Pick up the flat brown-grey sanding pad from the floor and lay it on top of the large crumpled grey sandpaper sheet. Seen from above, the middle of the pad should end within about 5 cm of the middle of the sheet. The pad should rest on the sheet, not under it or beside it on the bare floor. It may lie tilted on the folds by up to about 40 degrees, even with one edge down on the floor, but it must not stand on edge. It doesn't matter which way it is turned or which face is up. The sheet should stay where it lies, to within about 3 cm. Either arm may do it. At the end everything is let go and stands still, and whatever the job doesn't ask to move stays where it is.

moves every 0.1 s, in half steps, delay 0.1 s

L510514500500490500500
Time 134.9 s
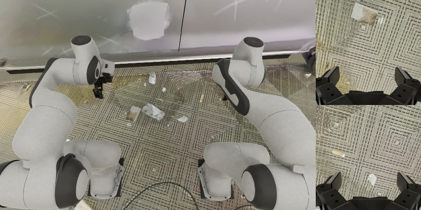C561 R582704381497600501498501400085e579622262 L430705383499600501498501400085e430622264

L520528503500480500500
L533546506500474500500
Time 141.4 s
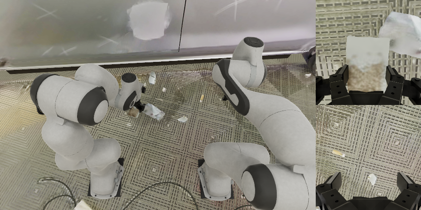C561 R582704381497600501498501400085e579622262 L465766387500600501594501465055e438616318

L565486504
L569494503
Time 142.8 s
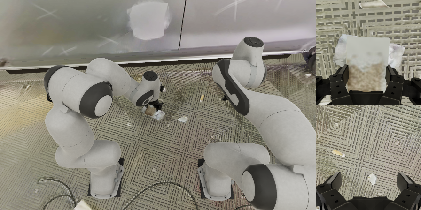C561 R582704381497600501498501400085e579622262 L491765389500600500594500465055e441619328

L510506502
L506504501
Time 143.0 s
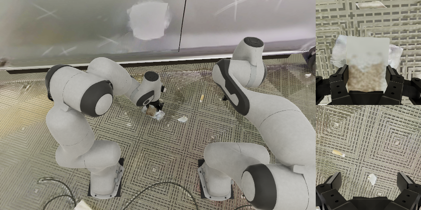C561 R582704381497600501498501400085e579622262 L492766389500600500594500465055e441619329

hold
hold
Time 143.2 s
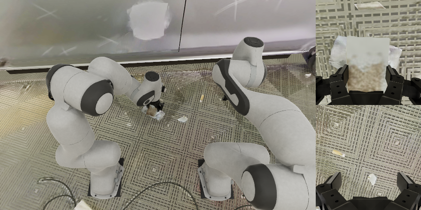C561 R582704381497600501498501400085e579622262 L493766389500600500594500465055e441620330

hold
L500512500
L500520500
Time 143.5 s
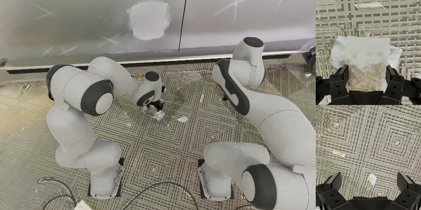C561 R582704381497600501498501400085e579622262 L493766389500600500594500465055e441620330

L502524500
L501518502
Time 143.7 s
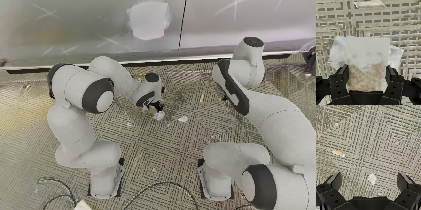C561 R582704381497600501498501400085e579622262 L493769389500600500594500465055e441621332

L501508502
L502508500
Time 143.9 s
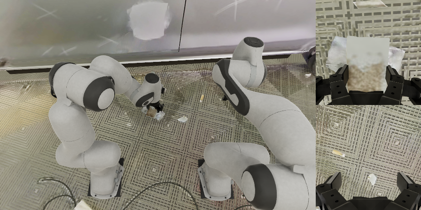C561 R582704381497600501498501400085e579622262 L493770389500600500594500465055e441622334

L502512500
L500516500
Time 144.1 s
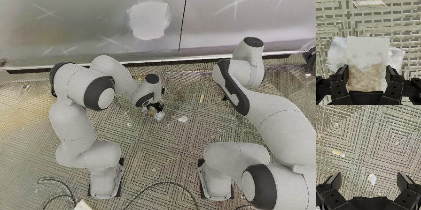C561 R582704381497600501498501400085e579622262 L493771389500600500594500465055e441622335

L500512502
L501504502
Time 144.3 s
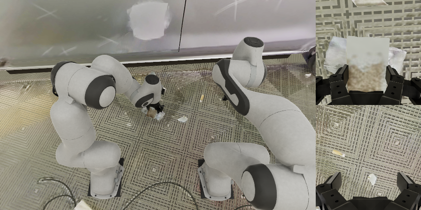C561 R582704381497600501498501400085e579622262 L493772389500600500594500465055e441623336

hold
hold
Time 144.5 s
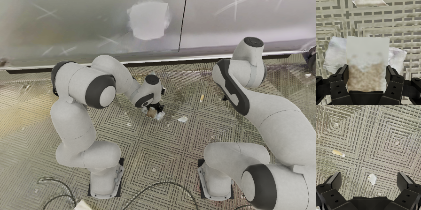C561 R582704381497600501498501400085e579622262 L493772389500600500594500465055e441623336

hold
L500500500500500500531
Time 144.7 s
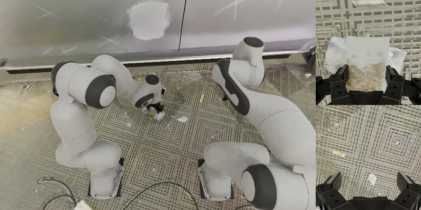C561 R582704381497600501498501400085e579622262 L493772389500600500594500465055e442623336

L500500500500500500531
L500500500500500500531
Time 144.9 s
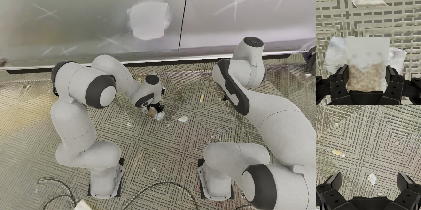C561 R582704381497600501498501400085e579622262 L493772389500600500594500465055e442623336

L500498500500500500523
L500484500500500500515
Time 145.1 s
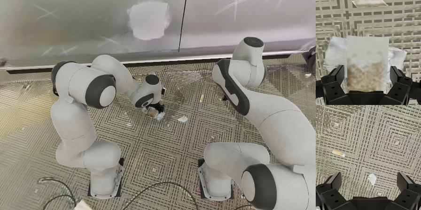C561 R582704381497600501498501400085e579622262 L493773389500600500594500465075e442623336

L500470498500500500506
L498438491
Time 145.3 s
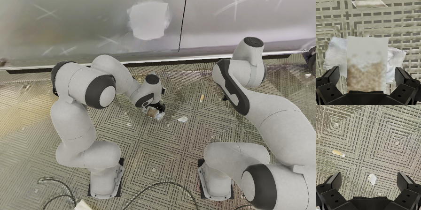C561 R582704381497600501498501400085e579622262 L493772389500600500594500465085e441623336

L498418485
L497410472
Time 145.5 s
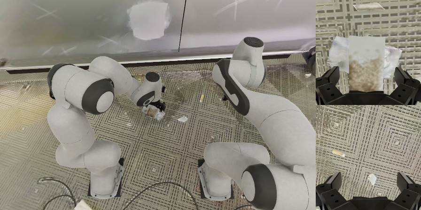C561 R582704381497600501498501400085e579622262 L494767389500600500594500465085e441620331

L500416467
L500438465
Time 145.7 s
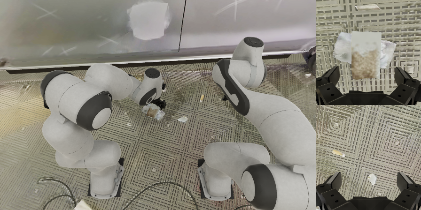C561 R582704381497600501498501400085e579622262 L494755387500600501594500465085e442616316

L499452469
L498478481
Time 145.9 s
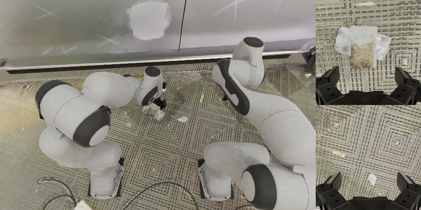C561 R582704381497600501498501400085e579622262 L494749383500600501594500465085e443615306

L496494491
L496502499
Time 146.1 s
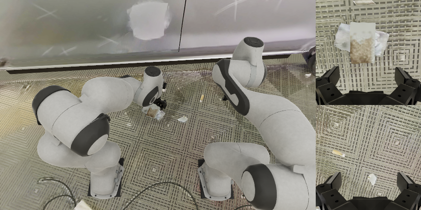C561 R582704381497600501498501400085e579622262 L494747382500600501594500465085e443614302

hold
hold
